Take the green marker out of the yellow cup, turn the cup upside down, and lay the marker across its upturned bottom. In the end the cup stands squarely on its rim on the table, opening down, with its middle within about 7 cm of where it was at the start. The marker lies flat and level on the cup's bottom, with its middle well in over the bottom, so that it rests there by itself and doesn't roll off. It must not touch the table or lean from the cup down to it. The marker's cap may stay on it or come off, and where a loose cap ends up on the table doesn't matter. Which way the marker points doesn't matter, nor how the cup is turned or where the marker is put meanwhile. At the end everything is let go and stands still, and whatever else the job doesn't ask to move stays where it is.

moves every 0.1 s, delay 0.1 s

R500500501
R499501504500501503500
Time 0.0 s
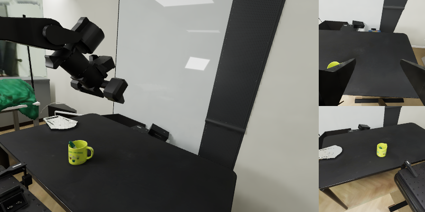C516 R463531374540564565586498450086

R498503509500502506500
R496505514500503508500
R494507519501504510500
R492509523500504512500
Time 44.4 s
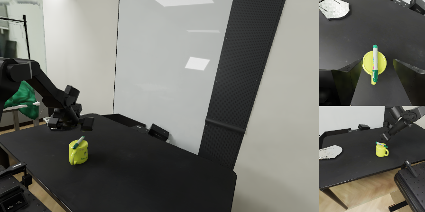C516 R408588424497576564600498507059

R501493495
hold
hold
hold
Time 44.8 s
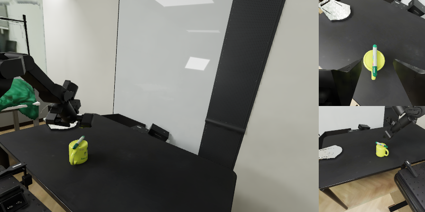C516 R409583421497576564600498507059

hold
hold
hold
hold
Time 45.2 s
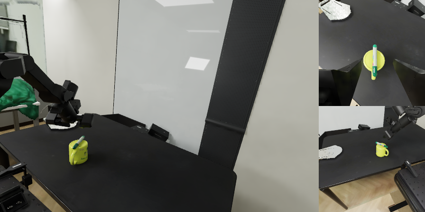C516 R409583421497576564600498507059

hold
hold
hold
hold
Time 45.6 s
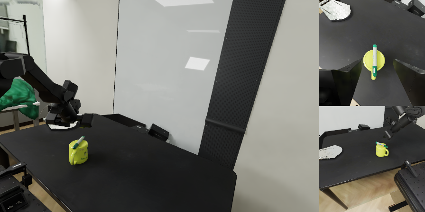C516 R409584421497576564600498507059

hold
hold
hold
hold
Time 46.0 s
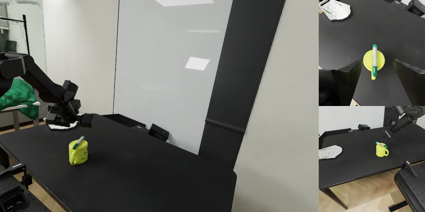C516 R409584421497576564600498507059

done
